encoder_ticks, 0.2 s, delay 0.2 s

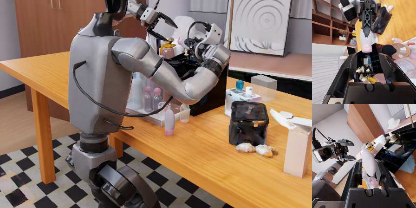R joints -45 -41 -9 -1 91 67 26, 307 -48 277, 28 96 4, 76 -20 -62, 27. L joints -78 68 -24 -39 -19 44 -58, 284 26 306, 52 -70 -50, -58 14 -80, 50. Camera -593 -972 530, 59 73 -35, 78 -63 1
1534,1577,1943,2034,3087,2815,2339,27,1158,2824,1775,1609,1832,2554,1390,50

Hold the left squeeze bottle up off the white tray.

1539,1623,1900,2031,3099,2848,2299,12,1150,2803,1753,1617,1846,2560,1403,50
